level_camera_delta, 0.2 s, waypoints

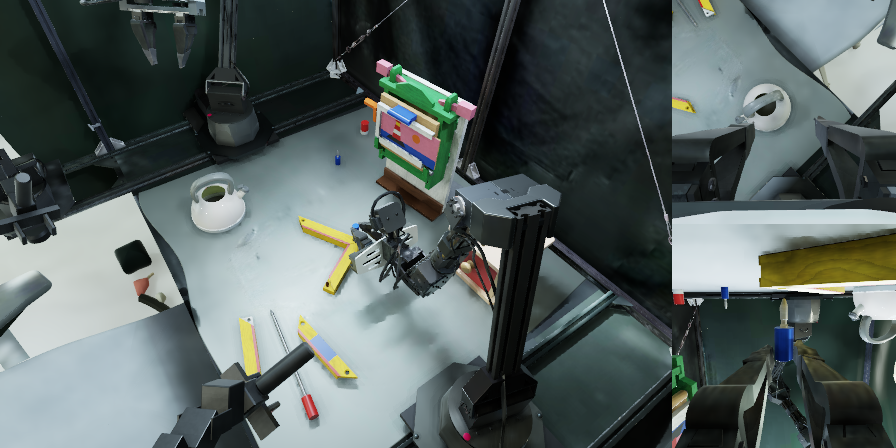R 41 725 609, -54 25 81, -83 -1 -55, 13. L -322 432 782, -9 88 -47, -98 1 20, 48. Camera 794, -1 76 65, 100 1 0

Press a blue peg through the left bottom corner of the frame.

R500510499499500500487 L500500500500500500499
